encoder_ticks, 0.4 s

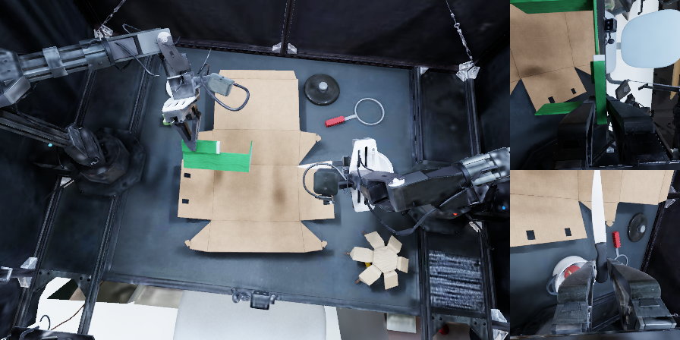R joints 21 -13 28 -34 76 17, 9 -164 183, 51 20 -84, 83 16 54, 14. L joints 34 -15 27 -46 88 31, 0 185 234, -68 -27 -68, -71 -1 71, 12. Camera -243 30 897, 29 2 -96, 10 -99 1
2290,1898,2364,1660,2917,2245,14,2431,1876,2360,1529,3051,2396,12

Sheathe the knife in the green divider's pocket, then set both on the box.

2366,1941,2284,1549,3064,2315,0,2361,1993,2243,1515,2997,2359,0
